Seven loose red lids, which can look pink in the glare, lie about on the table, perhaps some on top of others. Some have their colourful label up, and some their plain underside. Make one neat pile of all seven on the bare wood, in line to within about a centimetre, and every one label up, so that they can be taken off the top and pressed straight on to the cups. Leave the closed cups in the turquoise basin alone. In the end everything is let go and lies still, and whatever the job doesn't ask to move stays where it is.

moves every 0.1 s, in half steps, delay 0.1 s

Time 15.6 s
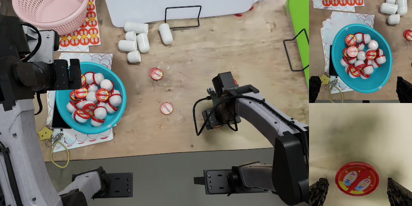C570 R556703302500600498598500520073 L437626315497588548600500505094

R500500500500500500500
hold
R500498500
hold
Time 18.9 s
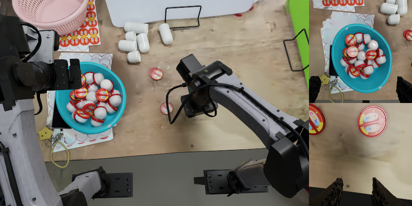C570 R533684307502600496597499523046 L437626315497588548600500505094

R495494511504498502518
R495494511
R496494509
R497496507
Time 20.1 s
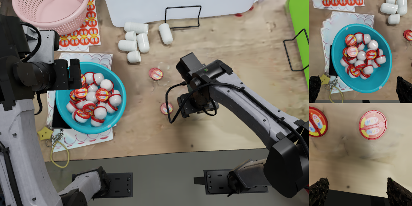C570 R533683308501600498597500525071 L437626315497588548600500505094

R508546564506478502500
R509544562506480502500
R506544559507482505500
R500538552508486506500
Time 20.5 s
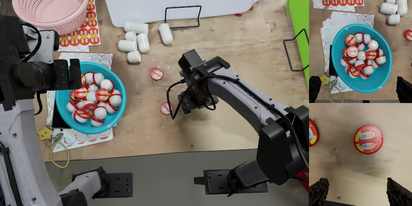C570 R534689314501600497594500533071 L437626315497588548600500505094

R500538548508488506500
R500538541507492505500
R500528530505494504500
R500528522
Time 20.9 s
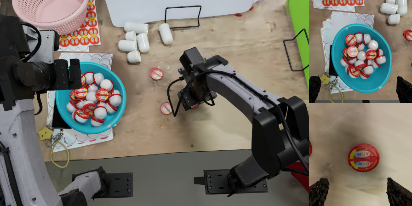C570 R534693320500600500592500539071 L437626315497588548600500505094

R500528515
R502530512
R502532510
R506534507
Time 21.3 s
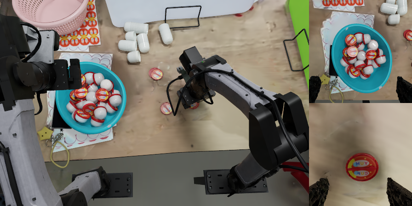C570 R534695322499600502591500540071 L437626315497588548600500505094

R507536503
R507534499
R509530495
R508526492
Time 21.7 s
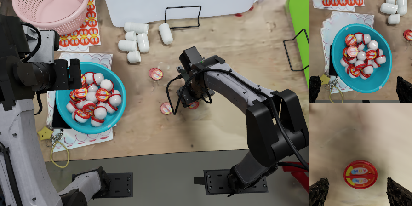C570 R534697324499600503591500541071 L437626315497588548600500505094

R508522492
R508522490
R508522490
R508520492
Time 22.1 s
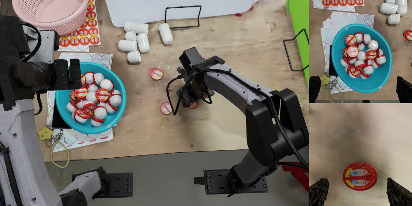C570 R534699324499600503592500540071 L437626315497588548600500505094

R502512496
R498504499
hold
hold
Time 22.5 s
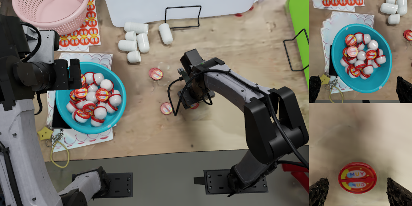C570 R535701323500600502592500540071 L437626315497588548600500505094

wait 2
R500504496
R500508494496500498500
R500512494
R500514494494500498500
R500516494494500500500
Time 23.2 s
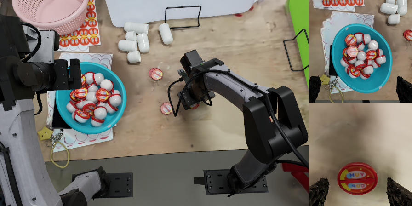C570 R535701323500600501592500540071 L437626315497588548600500505094

R500516494494500498500
R500516494494500498500
R501518492493500497500
R500500500500500500500
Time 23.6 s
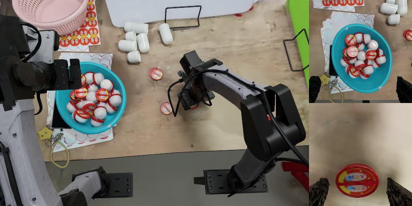C570 R536703322501600499592500540071 L437626315497588548600500505094

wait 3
R500500500500500500465
R500500500500500500465
R500500500500500500483
R500502500500500500490
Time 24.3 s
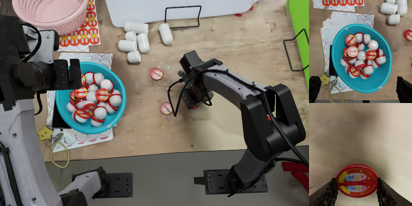C570 R536703322501600499592500540048 L437626315497588548600500505094

R500500500500500500490
R500500500500500500490
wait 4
R500476500
R500452500
R484422496
R467392495
R441400491
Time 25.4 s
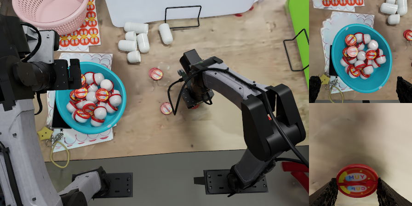C570 R535700322501600497592500540048 L437626315497588548600500505094

R423420477
R417444465
R423476468498506499490
R432498476498510499490
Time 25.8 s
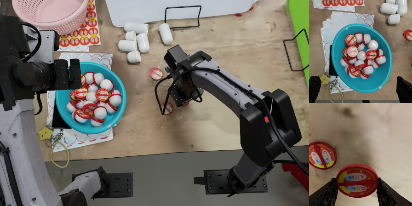C570 R523691320500600500590500543048 L437626315497588548600500505094

R444516483496510498490
R451520488498510499490
R460508498504508502490
R465504507507506505490
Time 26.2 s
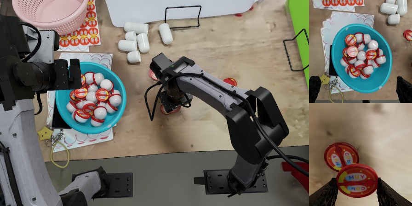C570 R516695316503600496591499542048 L437626315497588548600500505094

R470506509507506505490
R477512508505506504490
R479516504
R482516501
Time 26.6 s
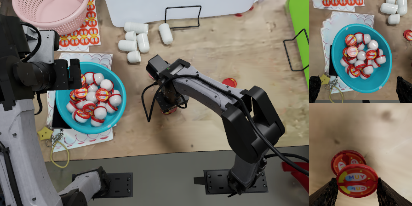C570 R513697317501600498592499540048 L437626315497588548600500505094

R484518496
R485520494
R485518494
R487512495
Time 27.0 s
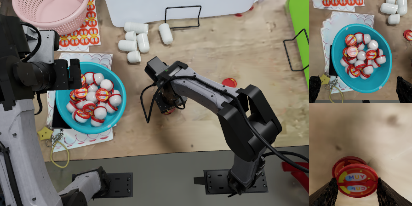C570 R512700317501600499592499540048 L437626315497588548600500505094

R491506496
R492502494
R492500494
R494502493
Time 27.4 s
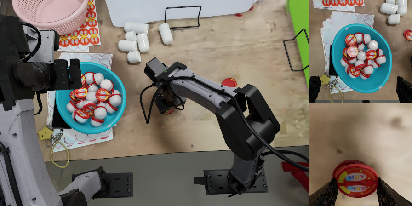C570 R511701317501600499592500540048 L437626315497588548600500505094

R494500493
R494500493
R495500496
hold
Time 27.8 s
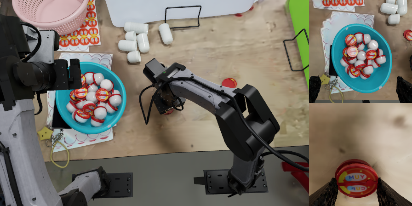C570 R511701317501600499592500539048 L437626315497588548600500505094

hold
hold
R500500500498500499525 L510508506497506501467
R500500500498498499525 L522518514492512503467
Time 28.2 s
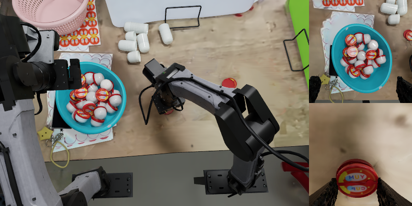C570 R511701317501600499592500539052 L437626315497588548600500505087

R500480500500498500516 L541536526490516504482
R499460502 L553550535487520505500
R499442502 L554558538484518506500
R498442504 L533542531489510506500
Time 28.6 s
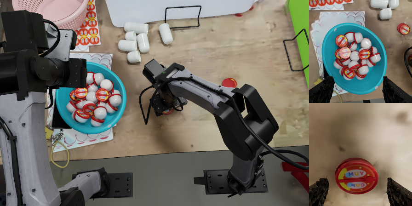C570 R511701316502600498592499539072 L445630319502590543600501493062

R504434502504500502500 L532542533491508507500
R513426501 L538546533491510507500
R516412502507502503500 L551558539488514508500
R512418507508502506500 L537548531491510507500
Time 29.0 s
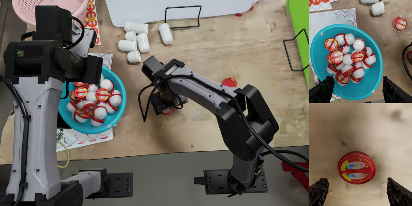C570 R511697316503600496592499539072 L452637324504593537599503483062

R532418507512504507500 L534548532491510507500
R552422506513506505500 L538548533491510507500
R570420508513508505500 L549558538488514508500
R562436502510506502500 L538548529489512506500
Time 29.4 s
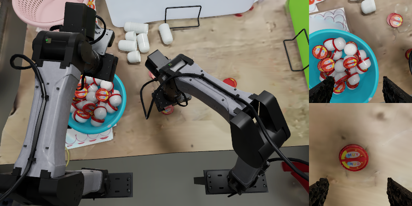C570 R514688317500600500593500536072 L460644329505595532597504474062

R567452495509502499500 L535548530491510507500
R574464494509502499500 L539548531491512507500
R589466494511502500500 L550556536488518508500
R573464502513502501500 L540544530491514507500
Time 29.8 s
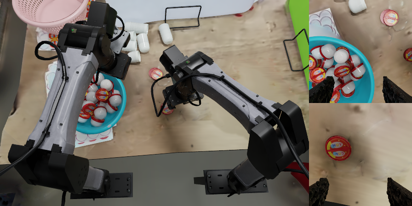C570 R523683317498600502595501532072 L467653333505597524594503467062

R569466505514500502500 L538536533495514507500
R571472506514500502500 L541532537495518507500
R583476504514500502500 L551542543492522508500
R565474510516500502500 L539538531492518508500
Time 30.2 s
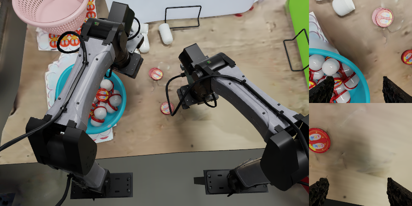C570 R534682316498600504596501527072 L475660338505598518591503459062

R560476512516496502500 L537544526492520508500
R564482512516496502500 L538544529492522508500
R576484510516496502500 L549552538491524507500
R563482511516496502500 L538544529492520508500
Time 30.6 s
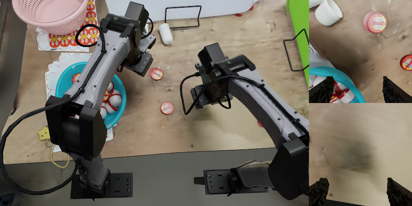C570 R545681316498600506597501524072 L482668343504599513587503451062

R547480511514492502500 L536548522490520509500
R540484513514490502500 L536548522490522509500
R546488510512492503500 L544558529488526508500
R537486509512494503500 L532552516485522509500
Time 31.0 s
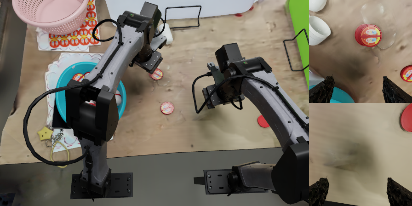C570 R553682316498600507597500524072 L489676349504599509582502443062

R520482508513492501500 L528558510486518507500
R505480509514492502500 L526556506488516508500
R501480507514492504500 L526558504489514506500
R501480507512494503500 L524556504489514506500
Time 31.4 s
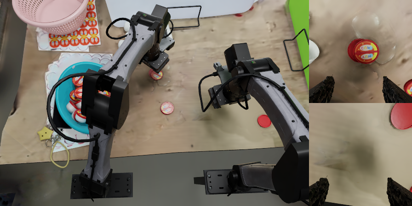C570 R557682317498600507597500524072 L495685353502600505578502437062

R501480507512496503500 L517542501491510505500
R500482506510496502500 L512532503494508504500
R500490504506498500500 L508528501497506503500
L508530501497506503500
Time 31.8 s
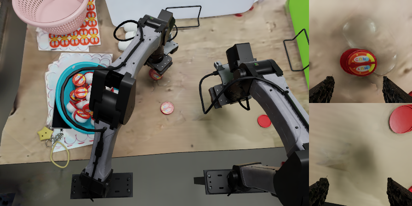C570 R557680317496599511596500527072 L497691354501600502576501435062

L507534499497506503500
L504536495494504504500
L503538493494504504500
L502540490491504505500
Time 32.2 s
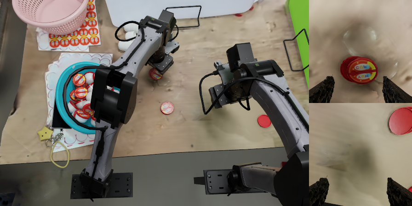C570 R557680318496599512596500527072 L499693356502600504576501435062

L501542487491504505500
L500538485491504507500
L499532482491504507500
L497528481491504507500
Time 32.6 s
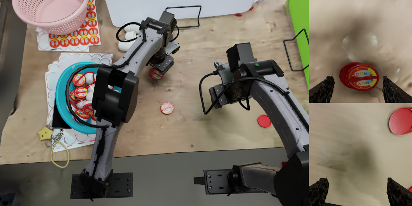C570 R557680318496599512596500527072 L499695357502600505575502434062

L495526481491504507500
L493526480491504507500
L493526480489504506500
L494524482491502505500
L495518487493502506500
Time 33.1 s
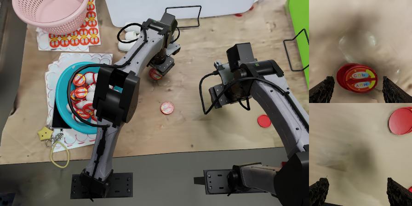C570 R557680318496599512596500527072 L500697356502600504575501434062

L494508489496502505500
L496500494
L495498496
L495498496
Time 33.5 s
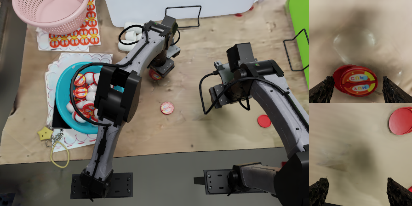C570 R557680318496599512596500527072 L499699355500600502574501433062

L496498494
L497498497
L497498497
hold
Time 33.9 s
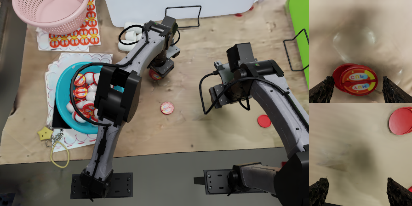C570 R557680318496599512596500527072 L499699355499600501574501433062

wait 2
L500502500
L498506499498500499500
L498510499
L500514500496500500500
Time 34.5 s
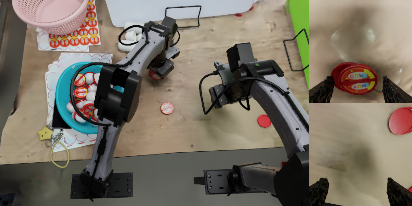C570 R557680318496599512596500527072 L499699354499600500574501433062

L501518498
L501520498
L500518500496500500500
L500522500
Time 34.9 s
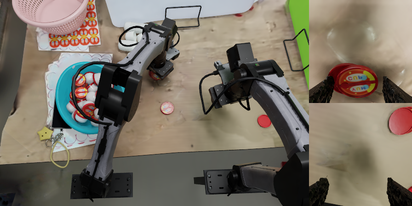C570 R557680318496599512596500527072 L499700353498600499574500433062

L500522500
L499528497495498502500
L499532497493498501500
L499532497493498501500
L500500500500500500500
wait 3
L500502500500500500476
L500502500500500500476
L503502499499500497487
